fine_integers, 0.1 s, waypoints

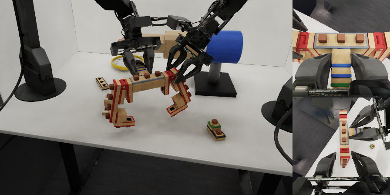R 168 -30 188, -26 53 -81, 86 51 6, 52. L 157 64 185, -56 -37 -74, -52 85 -3, 30. Camera -451 -73 476, 84 17 -52, 20 -98 0
16807,-3028,18761,-12548,-22625,-4816,5155,15664,6386,18451,6437,-23319,2920,3049

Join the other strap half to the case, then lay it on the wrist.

17451,-4352,20669,-12650,-22611,-4897,5278,15664,6386,18451,6349,-23308,2874,0
